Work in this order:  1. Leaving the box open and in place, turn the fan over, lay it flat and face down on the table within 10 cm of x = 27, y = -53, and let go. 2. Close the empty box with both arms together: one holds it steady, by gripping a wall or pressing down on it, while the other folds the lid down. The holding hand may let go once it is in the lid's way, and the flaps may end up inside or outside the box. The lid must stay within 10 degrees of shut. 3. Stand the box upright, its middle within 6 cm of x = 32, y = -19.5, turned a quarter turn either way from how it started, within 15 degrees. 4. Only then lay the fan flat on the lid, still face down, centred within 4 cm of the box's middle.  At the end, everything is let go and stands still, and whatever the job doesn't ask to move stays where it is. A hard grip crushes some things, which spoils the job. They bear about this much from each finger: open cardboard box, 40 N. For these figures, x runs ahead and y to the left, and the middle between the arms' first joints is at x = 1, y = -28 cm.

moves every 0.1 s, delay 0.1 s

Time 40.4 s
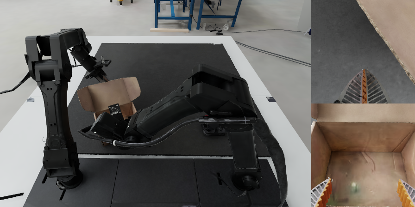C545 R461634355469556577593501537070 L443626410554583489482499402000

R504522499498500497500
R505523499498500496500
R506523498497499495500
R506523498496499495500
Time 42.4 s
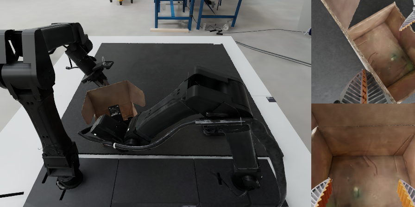C545 R460634355469553579594502535070 L454612378553584485480496402000

R507523497495499494500 L516506473505498498500
R507523497495499495500 L515512476505497498500
R506523497495499494500 L513513479504497498500
R506508497495498494500 L512511487505498498500
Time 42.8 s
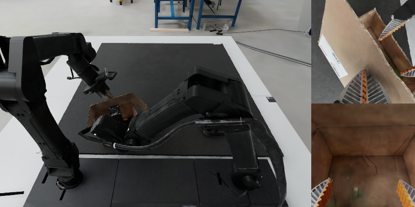C545 R460634355469553579594502535070 L457617367552584485480495402000

R506493498495499494500 L511509493506498497500
R506489498495499494500 L509507495505498497500
R507479493496498496500 L508505497505498497500
R508471489497499497500 L507502500505498497500
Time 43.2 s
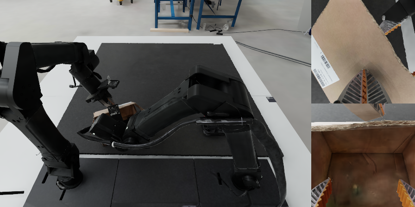C545 R461633355471556577593499536070 L458621364552584485480495402000

R512476478 L507505499505498497500
R512483470 L507507497505498497500
R511490469499500503500 L507507498505499497500
R511493482500502502500 L507511498505499497500
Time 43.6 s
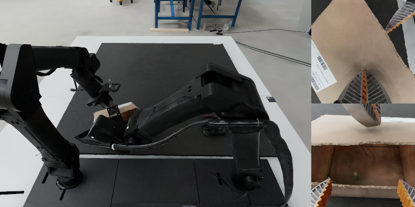C545 R463631346470560574592497540070 L459624363552584486481496402000

R509491497501504503500 L507513499505499497500
R505486504502504504500 L507515498505499497500
R504485505502504504500 L507510501505499497500
R503485505502503504500 L506507502505498497500
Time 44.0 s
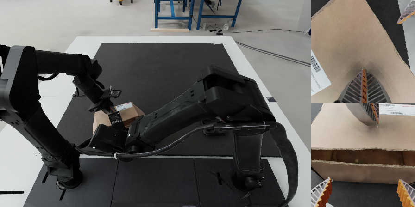C545 R465632343471561574592496539070 L459630361552584486480496402000

R503485505502503504500 L505506503505498498500
R502486504501503503500 L505507502504499498500
R502491503 L505506502504499498500
R501497502 L504506502504499498500
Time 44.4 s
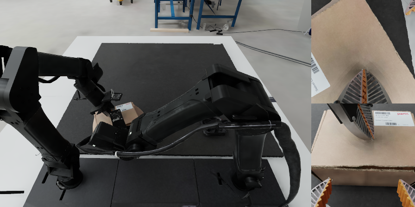C545 R466629344471559575593499537070 L460632361552584487481497402000

L503507501503499499500
R498498501 L502507501
R498498501 L502505501
R497498501 L502505501
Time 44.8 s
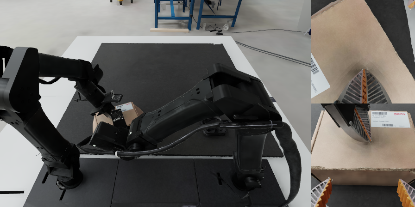C545 R466629344471559575593498537070 L460633361552584488481498402000

R497498501 L502505501
R497498500 L502505501
R499500500 L502505501
L502505501
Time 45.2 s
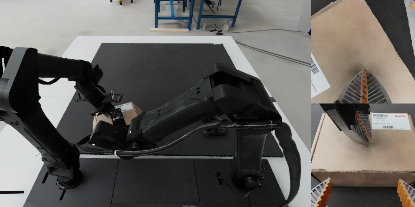C545 R465628344471559576593499537070 L460633361552584488481498402000

L502505501
L502505501
L502505501
R500509500 L503499501
R500516500 L503493501
R500531502 L502485507
R502547502 L501476512501498498500
R504546502499500497500 L501477511
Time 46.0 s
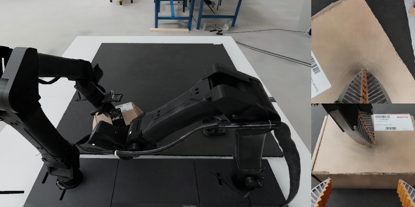C545 R465632345470558576593501536070 L460631363552584489481499402000

R503537501499499497500 L495485519499498499500
R500523501 L489494525496497500500
R499520500 L485497534495496501500
R502521499 L483499537497497501500
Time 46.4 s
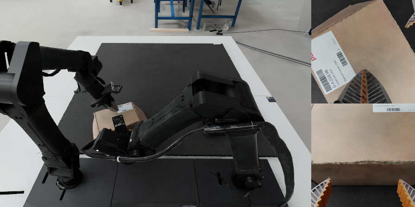C545 R465638346470558576594501535070 L458629371553584489484497401000

R504520498498498497500 L482501535
R504517498498498496500 L480504536499499501500
R504516498498498496500 L485503523
R504516497498498496500 L485509520497500501500
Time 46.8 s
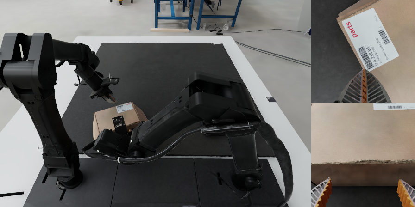C545 R465639346470558576594502535070 L453631384552585489487495401000

R504516497498498496500 L484516518495501501500
R504515497499498496500 L483519521495501500500
R503511498 L487525506492501500500
R501505499 L493526490489502500500
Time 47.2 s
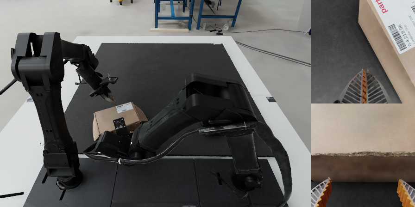C545 R466643345472560575593498536070 L449638390552584484487489401000

L498519483490502500500
L500514482491502500500
R498499504 L502506481494501500500
R496499509 L503502480496501500500
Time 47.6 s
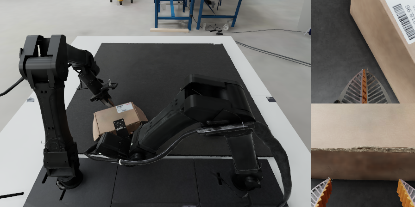C545 R465643345471560575593499537070 L449644386552582477486481403000

R495497514500501501500 L504499477495500500500
R494494515501502502500 L505494480496500500500
R491490513502502504500 L506489484498501500500
R489489509502501504500 L506487489
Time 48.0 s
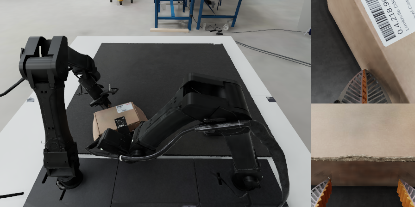C545 R466644349473560575593498536070 L450646380552580470485475404000

R490488508502501504500 L505486489498500499500
R490487509502502505500 L505487486496500499500
R490485510502502505500 L506486483494500499500
R490483512503503506500 L507486480493500498500
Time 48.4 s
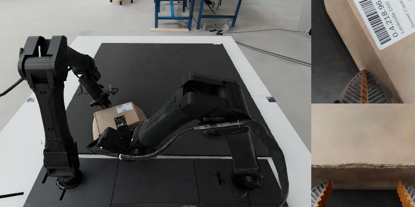C545 R466644350473560575593497536070 L450646380551581472485476404000

R489482513503503506500 L507485478492500498500
R489481514503503507500 L508484476491500498500
R489481514503503507500 L508484476491500498500
R489481513503504507500 L508485476491500498500
R489481513504504507500 L508485476491500498500
R489481513504504507500 L508485476491500498500
R489481514504504507500 L508485476491500498500
R490482513504503507500 L508485476490500498500
R490482512504503507500 L509485474489500497500
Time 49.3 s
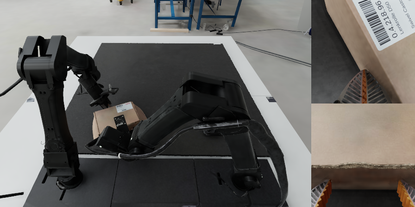C545 R466644350473560575593497536070 L450645380551582473485477404000

R490482511503503507500 L509485474489500497500
R490482511503503507500 L509485474489500497500
R492480512503501507500 L509483474489500497500
R494477513502498507500 L510481474489500497500
R499473515501492507500 L511478475490500496500
R503468517500486508500 L513474475490500495500
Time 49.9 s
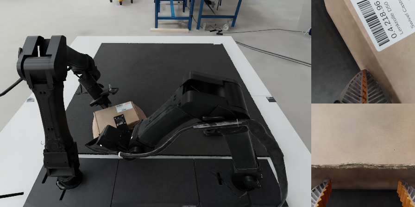C545 R466644351472562574592496539070 L449646381550582473485478404000

R506465520500480508500 L515473476490499494500
R506463521500477508500 L516473476490499494500
R504465521501475507500 L516476476490499494500
R503467520501473506500 L517478476491499494500
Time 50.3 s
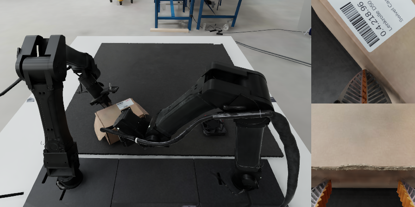C545 R473641356458567561582498557070 L450644381551582475485480403000

R501469519502472505500 L519479476491499493500
R500469519503471505500 L520479476492499492500
R499471517504471505500 L522480476492499492500
R499472516504470504500 L524481475492499491500
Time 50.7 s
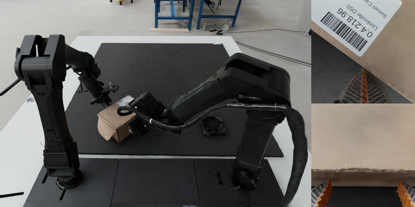C545 R479640362447572546565500576070 L451643382551583477486481403000

R500474514504469503500 L526481476493499491500
R499473514504468503500 L527481477494499490500
R495471515505468503500 L527480482496498490500
R493471515505467503500 L526480485497497490500
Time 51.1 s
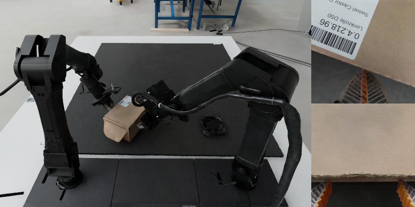C545 R486640367442576529544500590070 L453643379551582475485480403000

R493476513504467502500 L528481487498498489500
R495483511502467500500 L529481487499498489500
R496488508501466499500 L531481488499498488500
R496489506500466499500 L533480490500498488500
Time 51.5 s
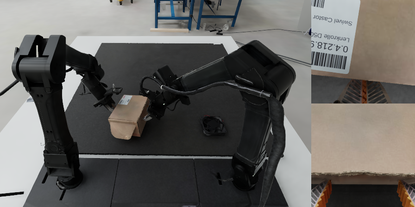C545 R490638374441580513519498598070 L456643378551583477486482403000

R496491504500466499500 L534479492501498487500
R497492501499466499500 L534479493502498487500
R496493498498466499500 L535480494502498487500
R496494495497469500500 L534481496503498486500
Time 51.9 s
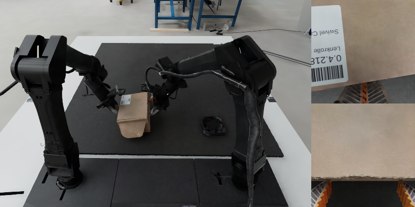C545 R493638382447585499491496600070 L459643376551583479487483402000

R494495489495474501500 L532481498503499486500
R492495485495478502500 L530482499504499487500
R490495483494480503500 L528484502504499488500
R490496482493481503500 L526485504506499489500
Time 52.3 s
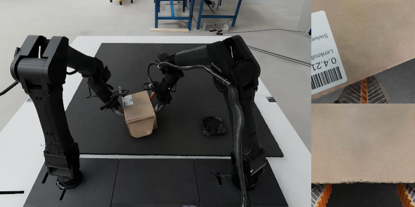C545 R496640386453588491473496596070 L463643374554581477487482403000

R489495482493482503500 L525485507507499489500
R488495480493484503500 L523486508508499489500
R488496478492485503500 L522487510508499490500
R487494477492488504500 L521486510508499490500
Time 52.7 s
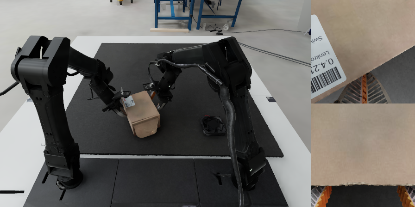C545 R497641388457589487463495593070 L465644373555581477487482403000

R487494475491491505500 L519485511508499490500
R486492473491492505500 L517485511507500491500
R485492473491493505500 L516485511507500491500
R485492473490494505500 L516485511507500491500
